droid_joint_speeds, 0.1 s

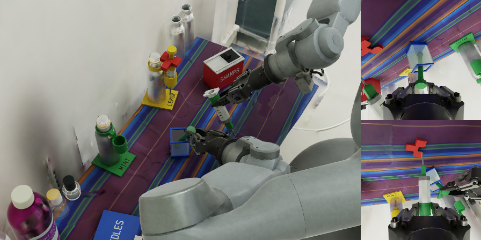R joints 18 42 -76 134 -67 -12 -70, 416 -58 169, 65 21 -73, -9 97 20, 25. L joints -23 -50 106 -121 109 9 57, 448 22 120, 75 -43 -49, 60 76 24, 24. Camera 141 676 1068, 29 -55 -78, -89 -46 0

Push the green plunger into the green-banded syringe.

[0.03, 0.10, -0.46, 0.00, -0.90, -0.24, -0.11, 1.00, -0.32, 0.19, -0.06, -0.42, -0.17, -0.22, 0.06, 1.00]
